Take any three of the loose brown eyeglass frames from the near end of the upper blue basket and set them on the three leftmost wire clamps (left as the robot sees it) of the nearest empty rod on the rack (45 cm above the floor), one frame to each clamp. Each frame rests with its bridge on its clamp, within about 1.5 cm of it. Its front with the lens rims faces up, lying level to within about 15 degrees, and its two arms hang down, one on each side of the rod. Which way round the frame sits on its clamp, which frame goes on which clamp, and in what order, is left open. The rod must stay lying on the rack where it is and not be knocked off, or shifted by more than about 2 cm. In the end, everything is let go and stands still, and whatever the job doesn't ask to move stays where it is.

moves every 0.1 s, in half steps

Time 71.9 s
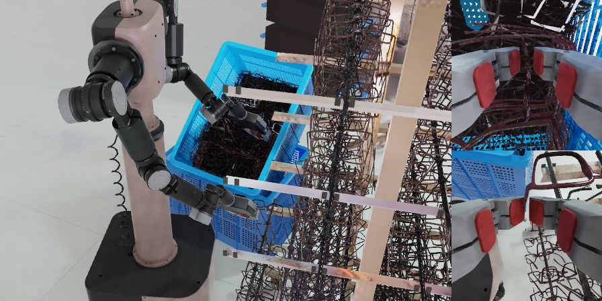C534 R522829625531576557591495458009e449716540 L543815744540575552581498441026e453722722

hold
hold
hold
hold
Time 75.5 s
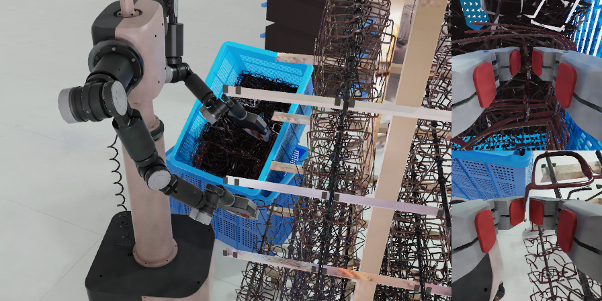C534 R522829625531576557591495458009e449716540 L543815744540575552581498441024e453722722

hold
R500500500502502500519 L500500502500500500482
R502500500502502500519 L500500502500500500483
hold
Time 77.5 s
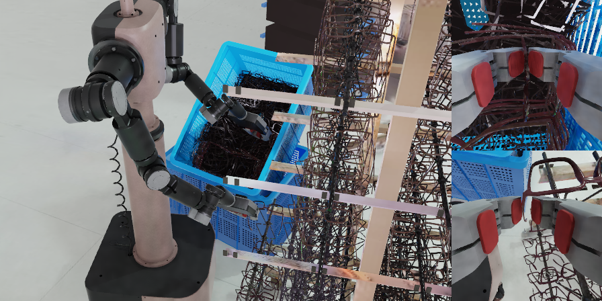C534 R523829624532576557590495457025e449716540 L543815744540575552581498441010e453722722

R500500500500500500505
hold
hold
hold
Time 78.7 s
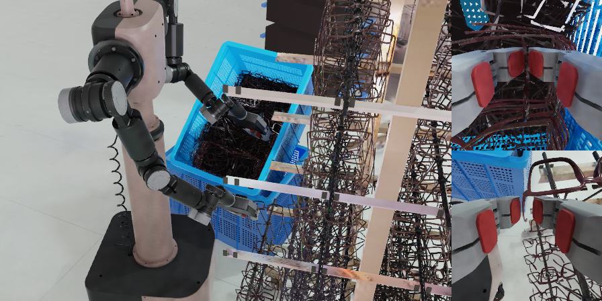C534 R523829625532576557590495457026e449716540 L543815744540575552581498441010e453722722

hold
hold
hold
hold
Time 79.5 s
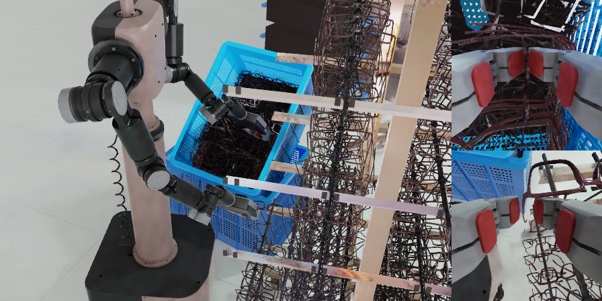C534 R523829625532576557590495457026e449716540 L543815744540575552581498441010e453722722

hold
hold
hold
hold
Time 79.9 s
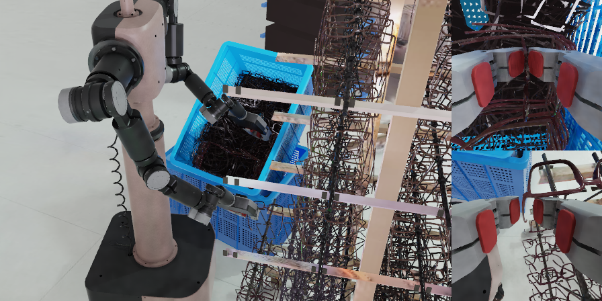C534 R523829625532576557590495457027e449716540 L543815744540575552581498441010e453722722

hold
hold
R500496498 L497490492
R500494496 L493480489
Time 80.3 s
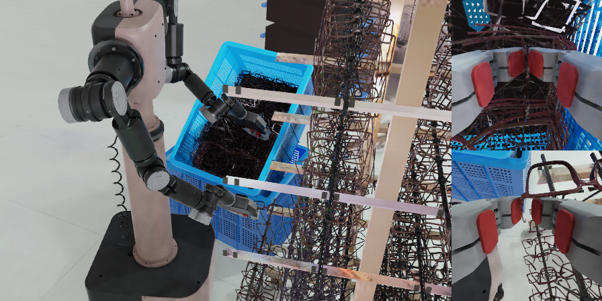C534 R523828624532576557590495457022e448717539 L542814744540575552581498442010e452722721

R497494494 L491480487
R497494494 L490480485
R497496494 L490478485
R498498498 L493486491
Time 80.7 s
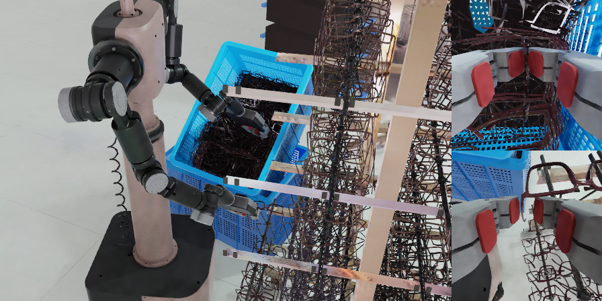C534 R523827623532576557590494457026e448717537 L540809741540575552581498442010e450722720

R498496496 L495486490
R498494496 L493480487498502500500
R497494494 L490480483e495504509
R497494494500500500505 L490480485498502502500e501502506
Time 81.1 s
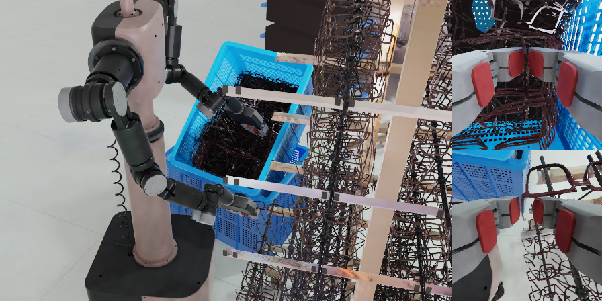C534 R522826622532576557590494457027e447718534 L539805738540576551581497441010e448723720

R497494494 L493480487
R495494494 L492482483496502502500
R495494494 L492484479492504505500
R497494494 L492484479492506503500
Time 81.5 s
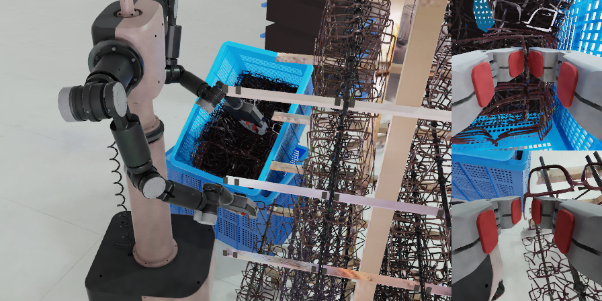C534 R522824621532576557590494457023e446718532 L538801735539578548579497439010e447723719

R497494494 L492484479492506503500
R498496496498500500505 L492490485496504504500e505502510
R496494496 L494490484494504505500e507502511
R495490494 L494488478490506505500
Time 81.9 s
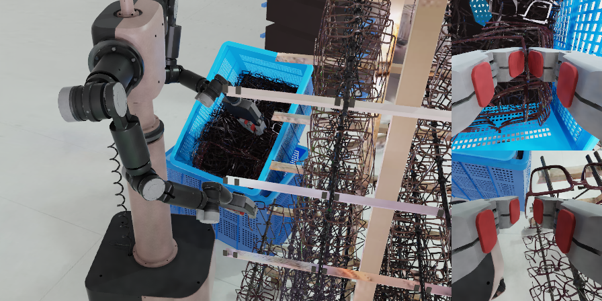C534 R521823620532576556590494457025e446718530 L535798730538582542577497436010e447724720

R495492492 L492490477489508507500
R495492494 L492488477489508507500
R498494496 L496492484492504503500
R496494496 L496494484492506505500
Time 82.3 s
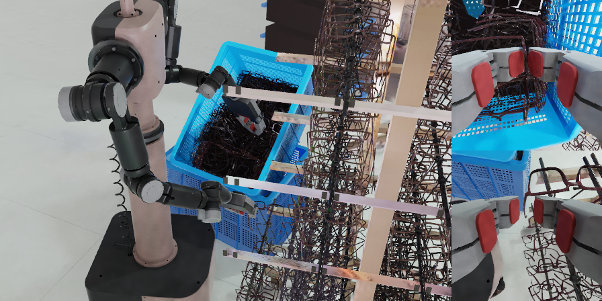C534 R520821619532576556590494457028e445718527 L534796725537587533573495432010e447724721

R493492495 L492492479489510507500
R493490495 L494492477487510507500
R491490493 L496490476487508507500e515498511
R493494495 L496494484492504505500
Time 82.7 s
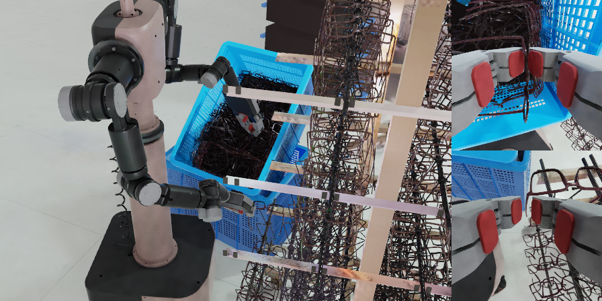C534 R519819618532576556590494457022e444718524 L532795720533591523569493428010e448724722

R494492497 L496494484492506505500
R489490493 L494492478489510507500
R487488493 L496490476489510507500
R487488493 L494490477489508507500
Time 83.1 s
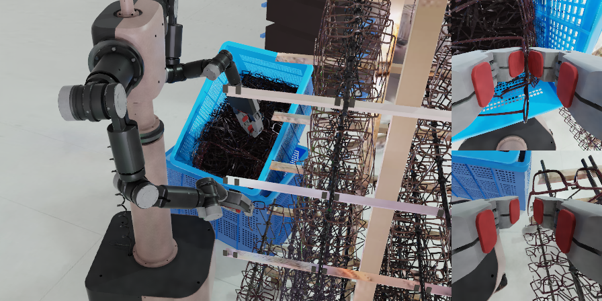C534 R516817617532576556590494456026e442718521 L531793715530595514565491424010e451723723

R494492497 L497492486492506505500
R494492497 L499494486492506505500
R487488493502498500500 L494492478489508507500
R485486493 L494490477489508507500
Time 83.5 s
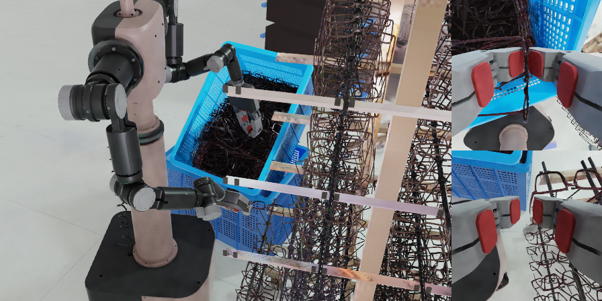C534 R515815616532576557590495457025e440718519 L530792712526596506561489422010e453722723

R487488493 L496490476489508507500
R494492497 L498494484492506505500
R492492499500498500500 L498492484490506503500
R488488499 L494492478488508505500
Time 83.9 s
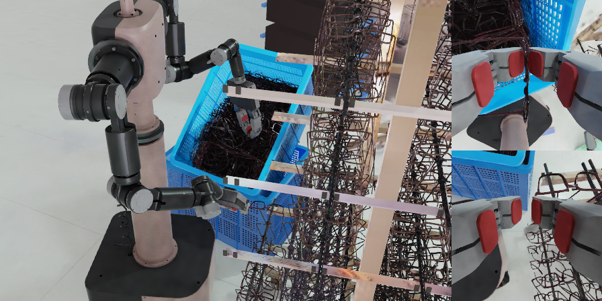C534 R512812615531575558591494458022e439718516 L528790707521598496557485419010e456721723

R488488499502496498500 L494490478488508505500
R488488499 L494490477488508505500
R492492497 L497494486492506503500
R492490501502496500500 L497494486492506501500
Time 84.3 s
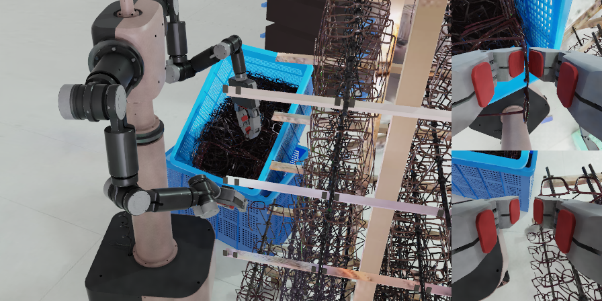C534 R510810615531575559591494460026e437718513 L527789702518598487553480417010e459720724

R490488503502494500500 L494492478488508503500
R490486503502496498500 L494490477486508503500
R490484503502496498500 L496490478488508503500
R492490501502496498505 L497494486492504503500
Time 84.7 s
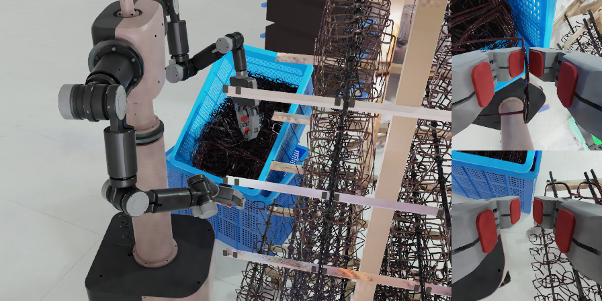C534 R508807615529573561593494463027e437717511 L526787697514596478549473417010e460720725

R494490503502496498500 L499494486492504501500
R488488505502494500500 L494492478490508501500
R491486507504492498500 L494490477488508501500
R490486505504492498500 L494492477486508499500
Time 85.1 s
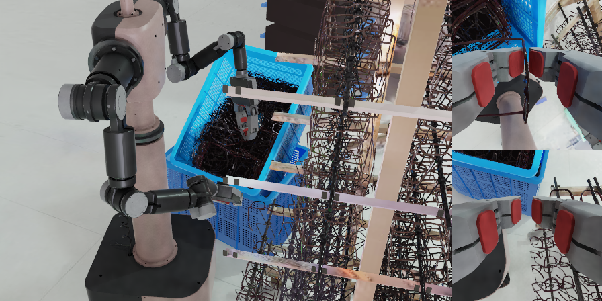C534 R506805617527572564594494467023e437717510 L524785693512595470545468416010e461719725

R492490503 L497496486492504499500
R494490505502496498505 L497494486492504501500e497498490
R491486507504494498500 L492492477488506499500e497500492
R488486505502494498500 L494490477488504499500
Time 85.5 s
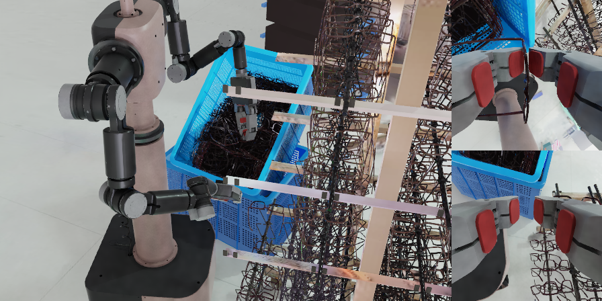C534 R504801618526570567595492471027e436716508 L523784689511592461541460418010e460719725

R488486505502494498500 L492492477488506499500
R494490505 L496494484492506499500
R494492505502496498500 L496494484490504499500
R491486507504492498500 L494492478488506497500
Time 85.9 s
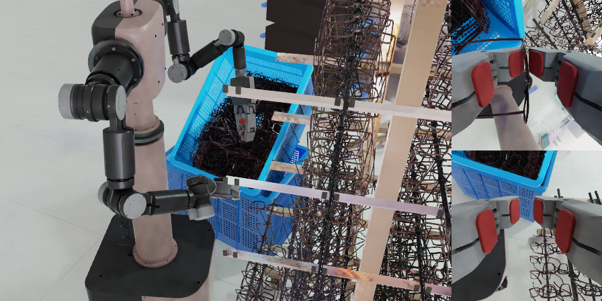C534 R502799619524568569596491475028e436716507 L522782684510588453536453420010e459720726

R488486505504492498500 L494492477488506497500
R490486505502494498500 L492492477488506497500
R494490505 L495496486492504497500
R494490505502496498500 L495496486492502497500
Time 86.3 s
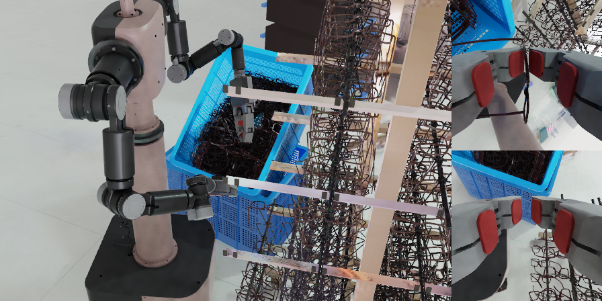C534 R500796620522567571597491479023e435715507 L520780679510583446532446423010e456720727

R490486505504492498500 L492492479487504495500e487502489
R490486505504492498500 L492492477485506495500e487502489
R491486507504494498500 L493492475485504495500
R492490505 L496496484492502497500
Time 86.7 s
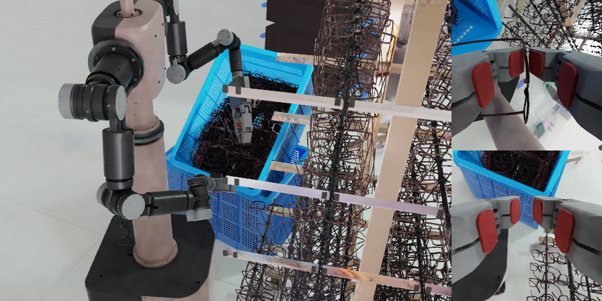C534 R498793622519565574598489484024e435715506 L519778675511577437527437427010e453721726

R494490503502496500500 L492496485492502497500
R492488505502494498500 L492492479487504493500
R493484507504494498500 L492492477485504493500
R489484507504492498500 L492492477485504493500
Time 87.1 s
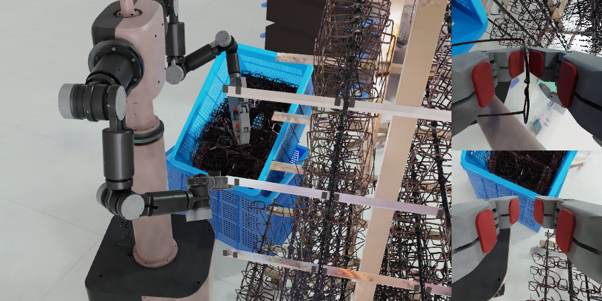C534 R496791623517563576599489487029e435715506 L518777670513571431523430432010e450722726

R492490505 L494496484492504497500
R494490505502496498500 L494496484492502497500
R491486507504494498500 L494492478487502491500
R491486507504492498500 L492494477485502491500
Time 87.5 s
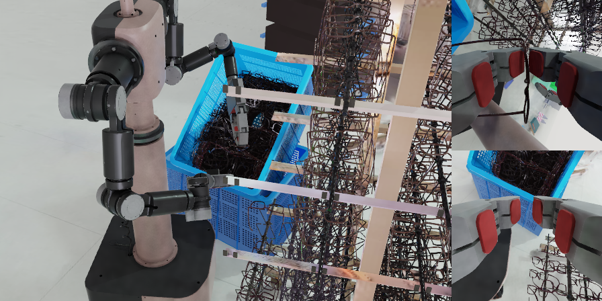C534 R494788624514561578599487492026e435715505 L516775666515563424517422439010e446723726

R490486505502492498500 L490494477485504493500
R494490503 L492496485491502495500
R494488505502496498500 L494496484489502495500
R491486507504494498500 L492494479485504493500
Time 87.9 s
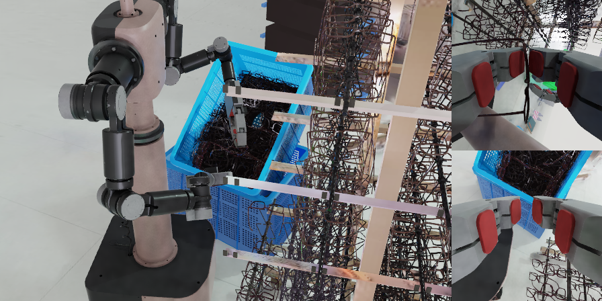C534 R492786625512560579599486496023e435715505 L515773661516554417511416447010e442723727

R491486507504494498500 L492492477485502493500
R493486507504494498500 L490492477487502493500
R494490505 L494496484491502495500
R494490505502496498500 L495496486491502495500
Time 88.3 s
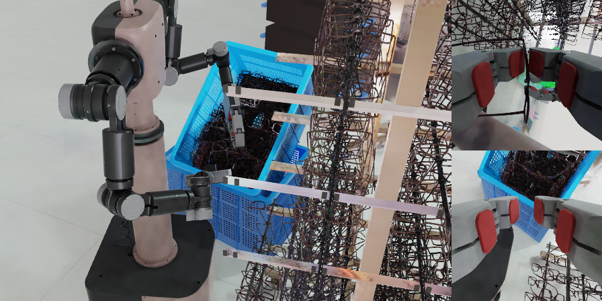C534 R490783626509558581599485500027e435715505 L513772656517546413506411455010e440723727

R492488505502494498500 L494494482489502493500
R492490505502494498500 L494496482489502495500
R494490505502496498500 L494496484489502495500
R494490505502496500500 L495496486491502495500
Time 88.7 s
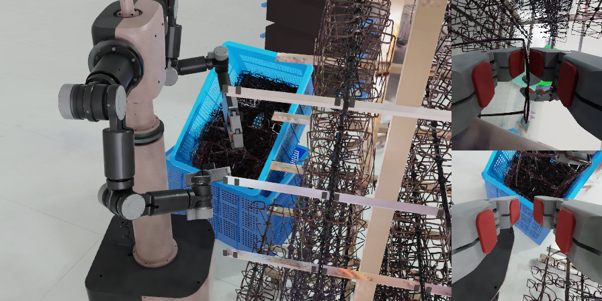C534 R488781627507557582599484503028e436714505 L512770652517538409501408462010e439724728

R494492505502496500500 L495496488494502497500
R498494502 L497498490494502497500
R496494502502498498500 L497498492494502497500
R496494502502496498500 L497496492496500496500
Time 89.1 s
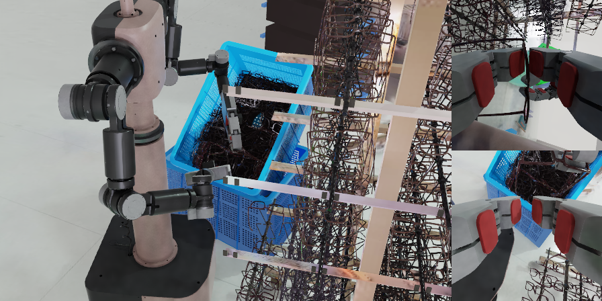C534 R488779628506556583598483505023e436714505 L511770651517533407498406466010e438724728

R496494502 L497498490496500496500
R498494502500498500505 L497498492494502499500
R498496502502498498500 L497498494
R498496502 L499498494498500498500
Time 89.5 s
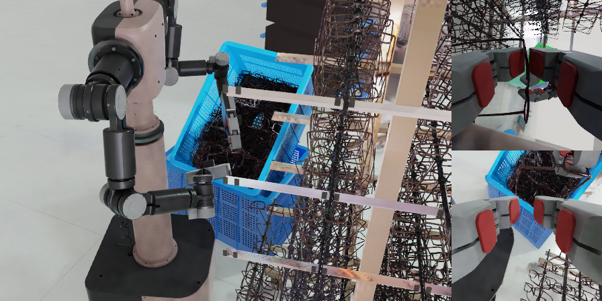C534 R488778628505555583598481507028e436714505 L511769649516530406497405469010e439724729

R496496500500498500500 L499498494496500496500
R498496502 L497498494
R498498502 L498498496498502498500
R498498500502498500500 L500498496
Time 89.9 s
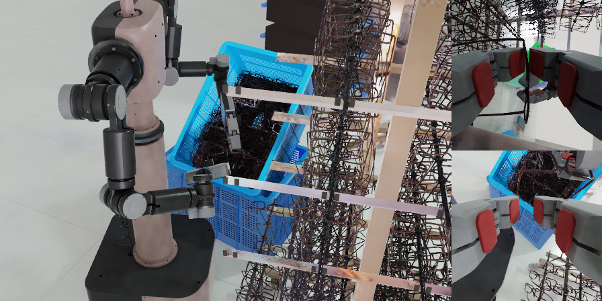C534 R486777628504555583598482508027e437714505 L510769648516527405495404472010e439724729

R498498500 L500500496498500498500
R498498502 L498498496
R498496502 L498500496496500500500
R498496502500498500500 L500500496
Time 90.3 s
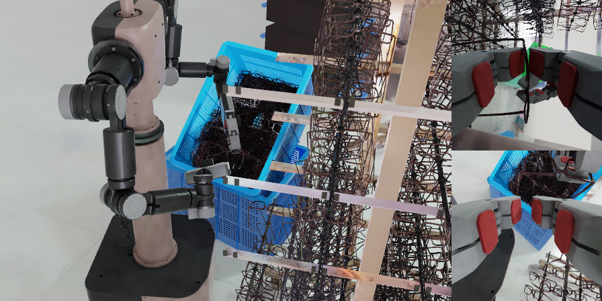C534 R486777629503554584598481508023e437714505 L510769647516525405494404474010e439724729

R498496502 L500500496498500498500
R500498500502498498500 L500498496
R500498500 L498498496498502498500
R498498502 L498498496
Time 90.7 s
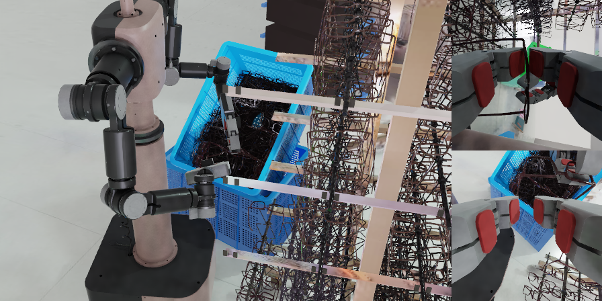C534 R486776629503554584598480510026e437714505 L510768646516523404493403475010e439724729

R498498502 L500500496498500498500
hold
hold
hold
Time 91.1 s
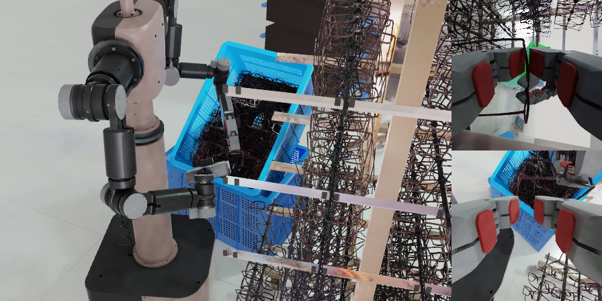C534 R486776629503554584598480510028e437714505 L509768645516522404492403476010e439724729

hold
hold
hold
hold
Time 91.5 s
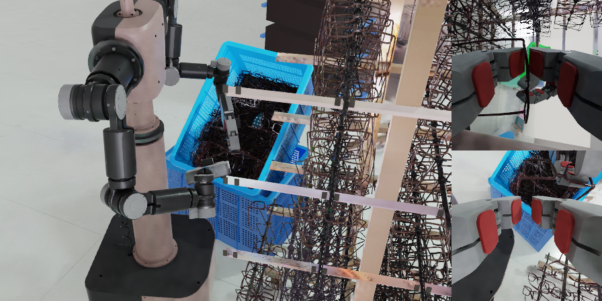C534 R486776629503554584598480510022e437714505 L509768645516522404492403476010e439724729

hold
hold
hold
hold
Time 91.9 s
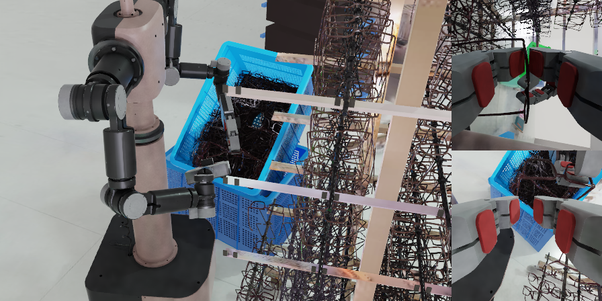C534 R486776629503554584598480510025e437714505 L509768645516522404492403476010e439724729

hold
hold
R500500500500498500505
hold
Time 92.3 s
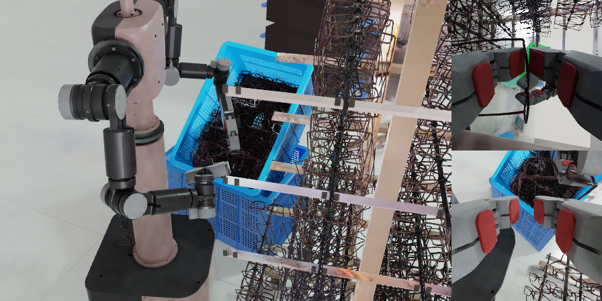C534 R485776629502554584598481510028e437714506 L509768645516522404492403476010e439724729

hold
hold
hold
hold
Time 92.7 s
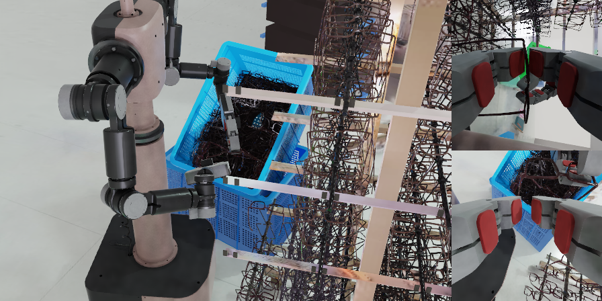C534 R485776629502554584598481510024e437714506 L509768645516522404492403476010e439724729

R500500500500500500505
hold
hold
hold
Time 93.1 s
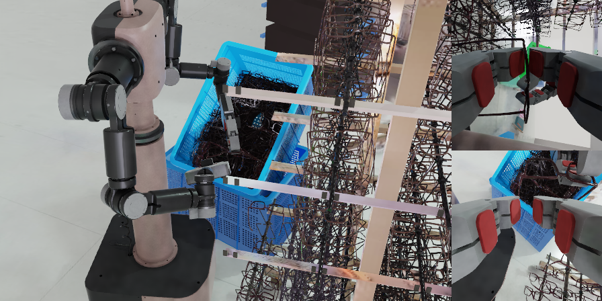C534 R485776629502554584598481510024e437714506 L509768645516522404492403476010e439724729

hold
hold
hold
hold
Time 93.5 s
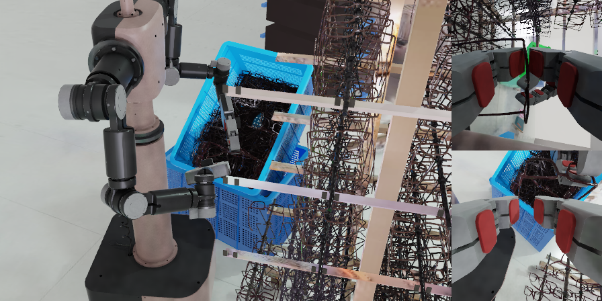C534 R485776629502554584598481510028e437714506 L509768645516522404492403476010e439724729

hold
hold
hold
hold
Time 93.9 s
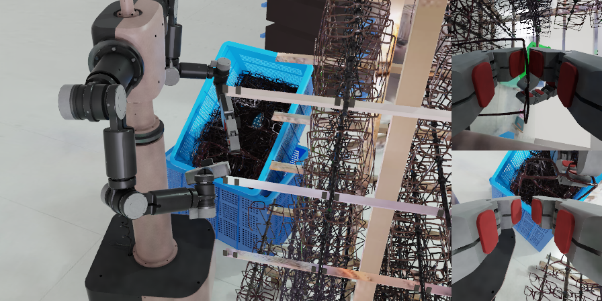C534 R485776629502554584598481510025e437714506 L509768645516522404492403476010e439724729

hold
hold
hold
hold
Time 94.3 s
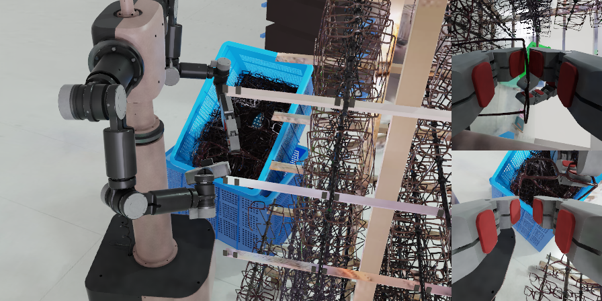C534 R485776629502554584598481510025e437714506 L509768645516522404492403476010e439724729

R495504511500500502529
R492508521500498502530
R492510525500496502508
R492510525498496504500
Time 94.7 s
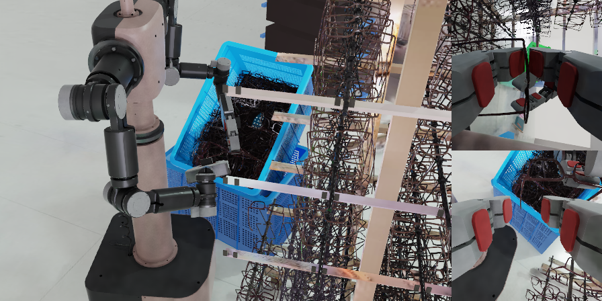C534 R484778633499554584598483512051e439715509 L509768645516522404492403476010e439724729

R492510523
R494506519500498502505
R494508517
R496508517
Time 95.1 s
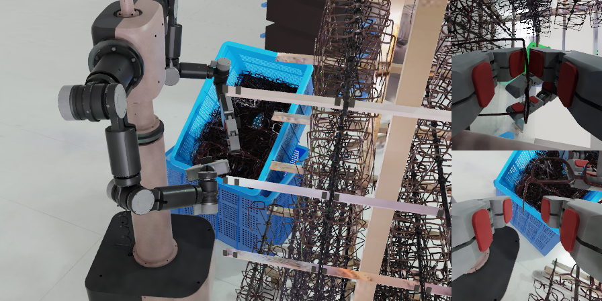C534 R483780637497554584598485513052e441716512 L509768645516522404492403476010e439724729

R494506517500498502500
R496506517500498502505
R497506514
R495506513500498502500
